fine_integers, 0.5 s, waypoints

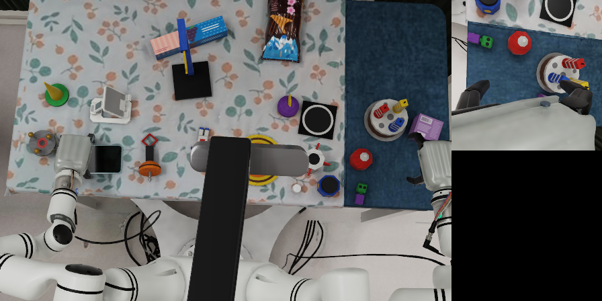R 328 -437 185, 23 30 -93, 96 7 26, 87, tips -2 50 131, -2 152 138, -12 91 82, -30 90 78, -49 95 76. L 317 351 13, 1 -26 -97, 100 5 0, 86, tips 15 46 134, 16 147 143, 22 87 83, 39 88 76, 57 95 71. Camera 70 -19 1449, 20 1 -98, 5 -100 0
32821,-43734,18502,-20406,-22774,-5945,8672,-194,5030,13053,-201,15212,13818,-1171,9083,8195,-2980,9017,7812,-4904,9540,7602,31702,35077,1336,20299,21249,-2687,8645,1512,4609,13442,1611,14663,14252,2155,8697,8324,3863,8816,7624,5661,9453,7109

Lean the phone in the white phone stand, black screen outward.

32839,-43720,18509,-20387,-22791,-5953,9173,-198,5074,13060,-203,15167,13822,-1171,9083,8195,-2980,9017,7810,-4904,9540,7601,31698,34980,1113,20290,21254,-2691,3258,1534,5038,13490,1660,14315,14267,2153,8698,8318,3863,8816,7623,5662,9453,7110
